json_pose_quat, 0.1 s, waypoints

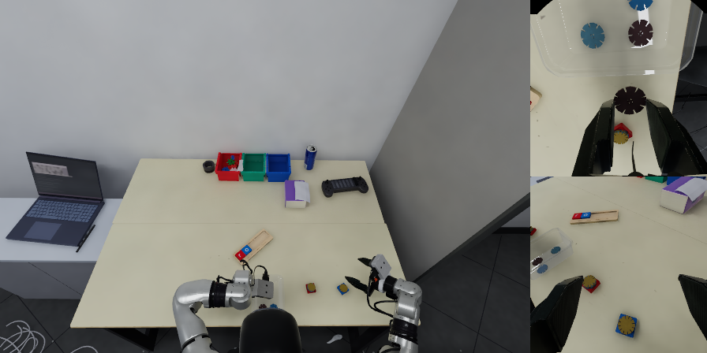R 289 -289 157, 60 68 -41, 71 -69 -11, 84. L 236 69 83, 4 -2 -100, -100 8 -4, 27. Camera -48 17 1029, 65 -2 -76, -3 -100 0
{"right": {"position": [0.289, -0.289, 0.157], "rotation": [0.251, -0.786, -0.299, -0.479], "gripper": 0.084}, "left": {"position": [0.236, 0.069, 0.083], "rotation": [0.006, -0.678, 0.735, -0.022], "gripper": 0.027}}

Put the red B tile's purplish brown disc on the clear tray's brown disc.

{"left": {"position": [0.228, 0.052, 0.080], "rotation": [0.007, -0.685, 0.728, -0.021], "gripper": 0.022}}
